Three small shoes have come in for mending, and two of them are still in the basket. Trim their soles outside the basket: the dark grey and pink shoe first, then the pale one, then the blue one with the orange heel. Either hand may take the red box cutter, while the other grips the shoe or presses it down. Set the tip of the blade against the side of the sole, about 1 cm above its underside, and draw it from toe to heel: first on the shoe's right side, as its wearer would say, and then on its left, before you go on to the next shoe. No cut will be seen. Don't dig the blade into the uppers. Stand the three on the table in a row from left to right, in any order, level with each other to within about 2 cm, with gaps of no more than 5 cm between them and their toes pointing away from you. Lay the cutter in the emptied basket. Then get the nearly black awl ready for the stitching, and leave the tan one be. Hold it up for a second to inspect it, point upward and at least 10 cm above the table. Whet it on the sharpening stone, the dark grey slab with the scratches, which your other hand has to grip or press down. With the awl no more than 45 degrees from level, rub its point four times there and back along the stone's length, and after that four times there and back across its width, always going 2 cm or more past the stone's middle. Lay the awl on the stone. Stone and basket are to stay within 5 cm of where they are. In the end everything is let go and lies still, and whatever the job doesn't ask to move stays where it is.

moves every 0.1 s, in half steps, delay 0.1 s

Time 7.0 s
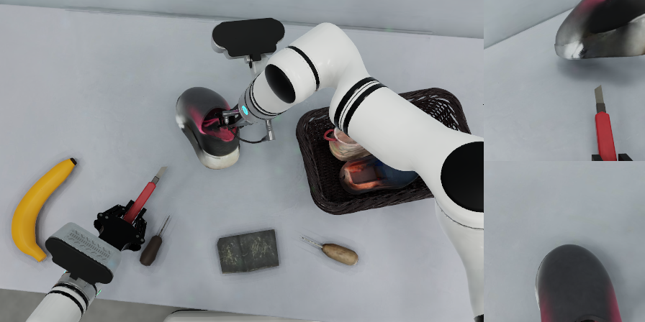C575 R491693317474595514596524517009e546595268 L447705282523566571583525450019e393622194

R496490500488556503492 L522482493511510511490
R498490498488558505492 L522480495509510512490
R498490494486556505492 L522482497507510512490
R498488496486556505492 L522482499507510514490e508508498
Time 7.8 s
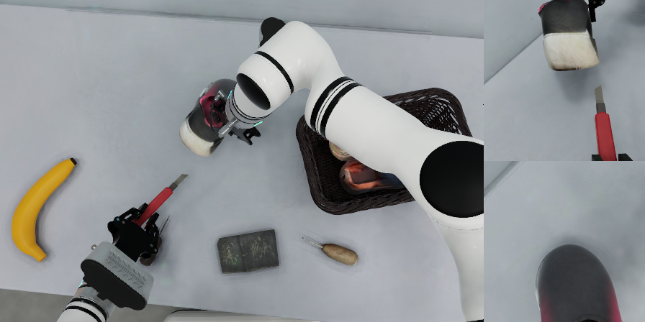C575 R489690314481597514567523430009e541590268 L455699280521563575568545442019e396625192

R491488485486558505492 L530494496501512512490
R493488480484558505492 L532500494499512514490
R493488480484556505492 L532506492497512514490
R493488482486558503492 L533508490497512512490e519520509
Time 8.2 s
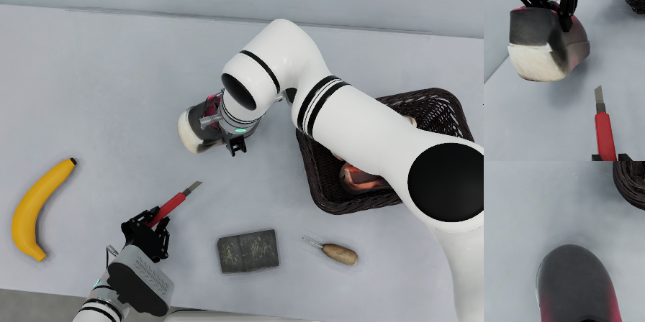C575 R487688309483598510523514404009e538588268 L461700278520567572556552436019e398628197

R491488481484558503492 L533512488497514512490e522520503
R489488479484556505492 L533518484495512510490
R489488479484558505492 L531524482493514510490
R491488479484558505492 L533524482493514512490
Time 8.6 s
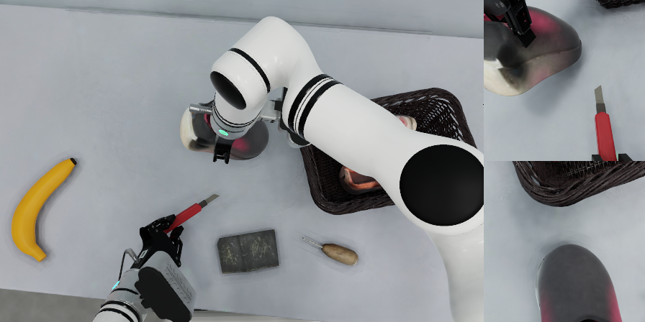C575 R485686305483598505477501403009e537587267 L467704274520572566544554428019e402632200

R491490481484556505492 L533524484495514512490e526522506
R491492479484554505492 L537524486495516510490e528520502
R493496482488546505492 L527524490494512508490
R493498486490538505492e516502505 L522520497494510506490
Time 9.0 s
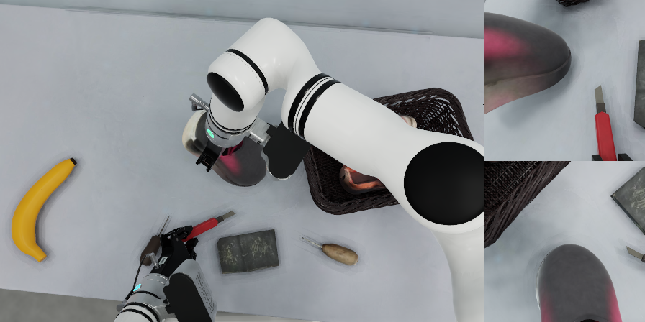C575 R483685300481598501440489421009e537586268 L472710271520577561532554422019e406636202

R496504492492526504492e512510503 L518514505496508504490
R500512496496514502492 L513508513e514510503
R502512498498508500492 L507502518e514508495
R502510498 L505502512
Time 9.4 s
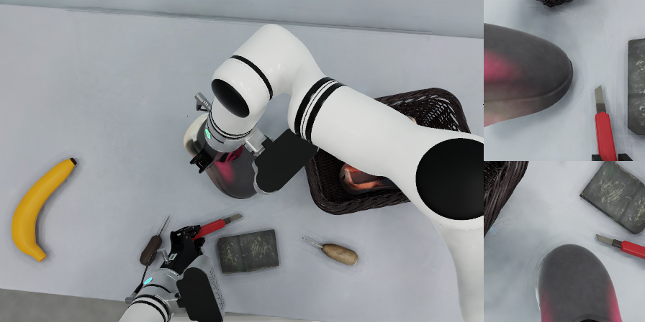C575 R482686299479598501430485430009e539587268 L474712272520578559527553420019e408637205

R502510500 L503500512
R502510502 L503500512
R500506502 L503498510
L502498506
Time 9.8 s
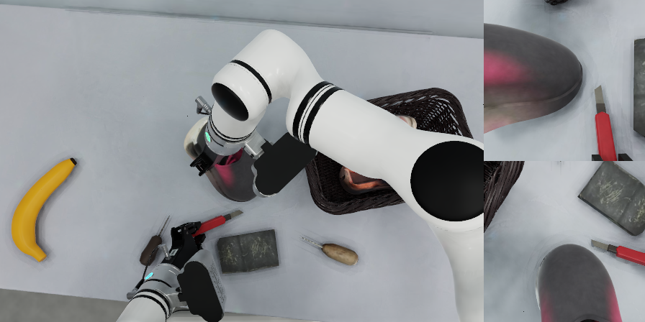C575 R482687298479598500430485430009e539588268 L474713273520578559528553420019e409638205

L504496504
L502496504
L502498504
L502498504
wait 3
L500496506
L499494510500500502490
L499492512
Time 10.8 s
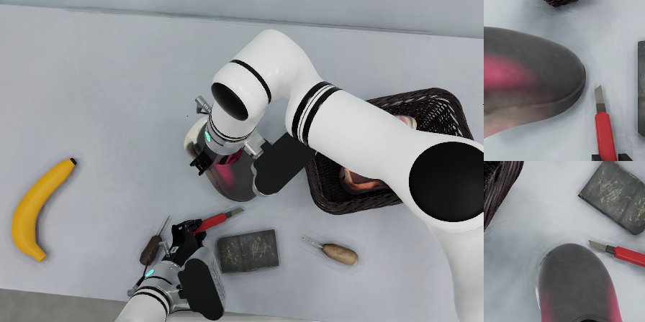C575 R482688299479598500430485430009e538588268 L474712275520578559527553420019e409638206

L501492512500500502490
L501494510
L500496508
L492492504498500500490
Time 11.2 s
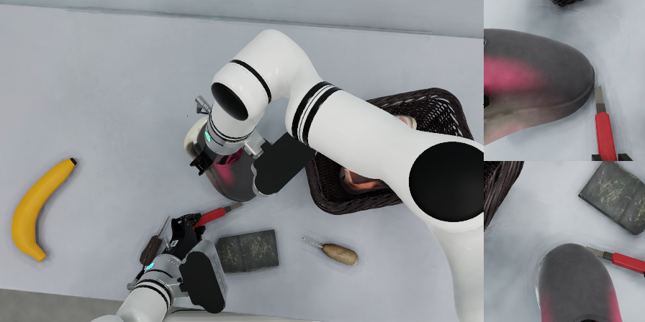C575 R482688299479598500430485430009e538588268 L474711277519578559527554420019e409638209

L484488503496502502490
L474484508496506504490
L471480512496508504490
L469478516496506504490
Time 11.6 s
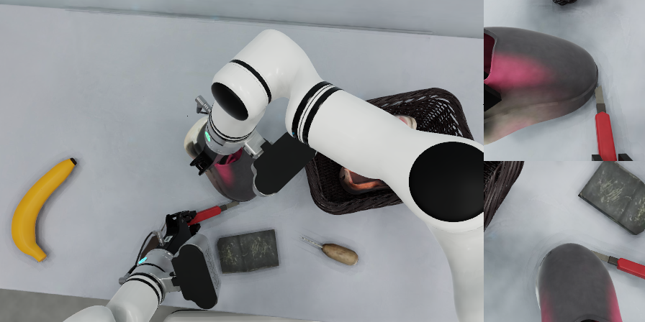C575 R482688299479598500430485430009e538588268 L472708278520580556524552418019e406635212

L469478516496506504490e469474526
L471476522496510504490
L473476526494510504490
L477476525496508504490
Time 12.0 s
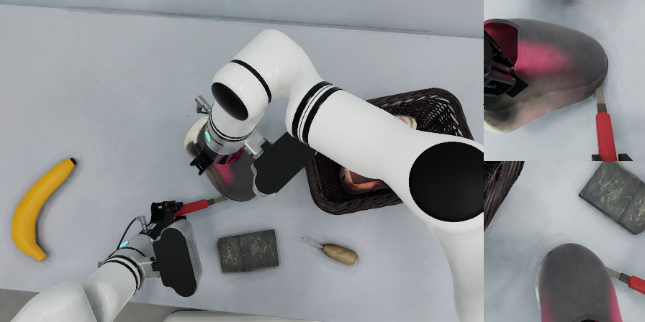C575 R482688299479598500430485430009e538588268 L466704281521583552517549415019e399630219

L479476525498504504490
L479478523
L481480523
L481480523
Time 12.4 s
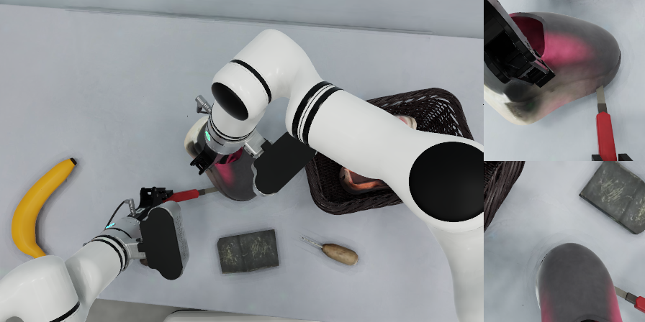C575 R482688299479598500430485430009e538588268 L462700286521584550514548413019e395624226

L483480523
L483480523
L483480521
L483480523
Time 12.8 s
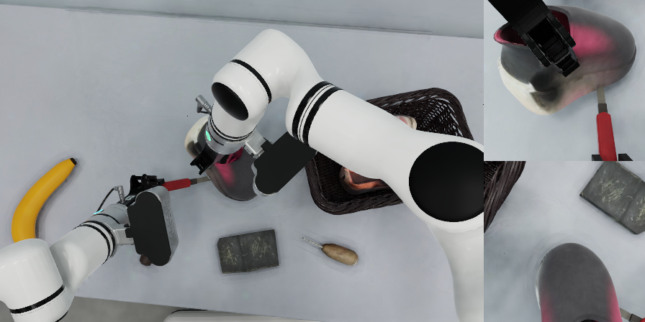C575 R482688299479598501430485430009e538588268 L459696290521584550514548413019e393619229

L483480523
L481478523
L481478525
L479480523
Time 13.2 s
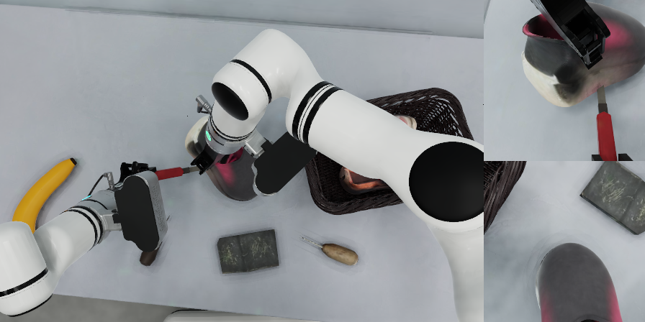C575 R482688299479598501430485430009e538588268 L456692294521584550514548413019e390614231

L479480521
L479480521
L479482519
L481482519
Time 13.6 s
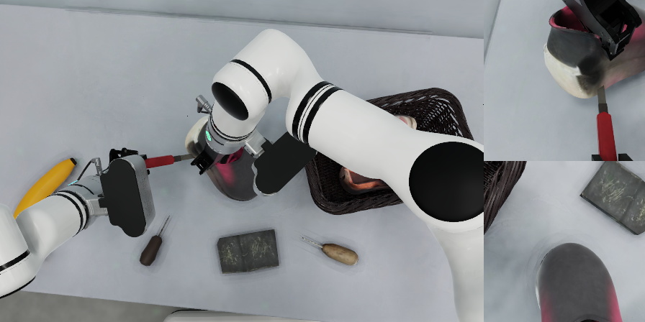C575 R482688299479598501430485430009e538588268 L452687299521584550514548413019e388608234

L483482521
L487482525
L490480531
L485478517
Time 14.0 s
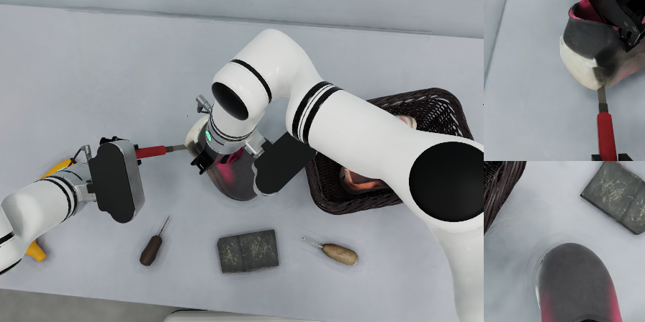C575 R482688299479598501430485430009e538588268 L450685302521584549514547413019e387604235

L478478501
L471484490
L471486490
L484492493
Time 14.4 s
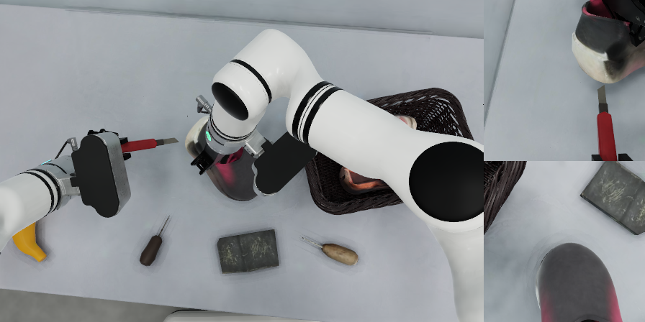C575 R482688299479598501430485430009e538588268 L446680303521584550514548414019e384599234

L492498496
hold
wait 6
R502482500500498500492 L500512506498496496490
R504466498500496500492 L501524512494492492490
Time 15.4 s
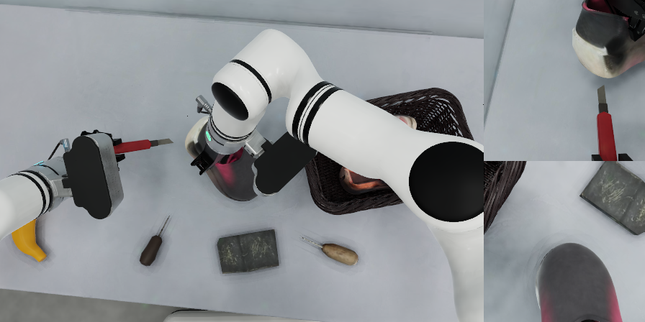C575 R482687298479598500430485430009e539587268 L444680303521584550515548414019e384598233

R514458499502480502492 L487536509494488494490
R526460496504466502492 L472538508496486496490
R540464492504456502492 L456542503498484500490
R545466489506444502492 L446540501500484504490
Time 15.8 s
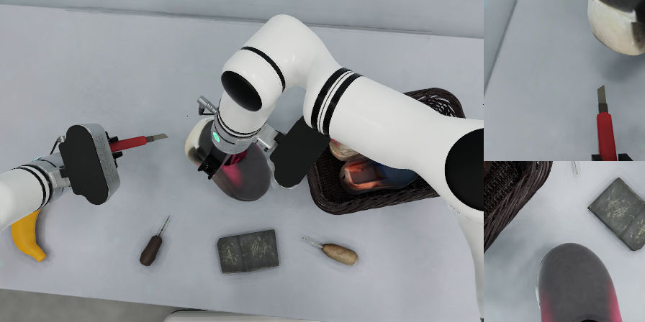C575 R485680295479598496446485417009e544583269 L440686305519585550524545414019e384601232

R546472491508444504492 L452538497498486506490
R542474492508444506492 L458534499498486506490
R538480494510444505492 L474528502498486504490
R534482498512446505492 L484528503498486502490
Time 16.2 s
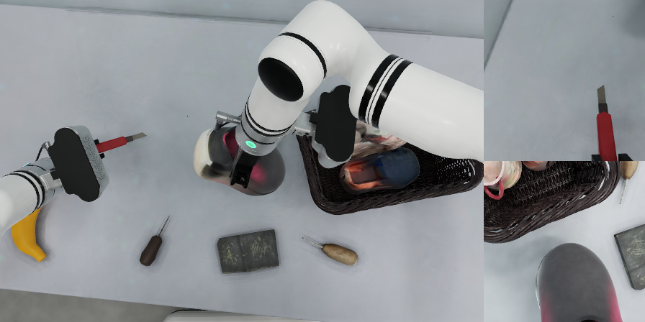C575 R495675291479597491494490401009e554580270 L429694306509586551533546417019e385606229

R528488500514444507492 L504522508496488500490
R526492504516444507492 L515520509494488498490
R523498511518446505492 L533514514494488496490
R519502515520448505492 L539512514492488494490
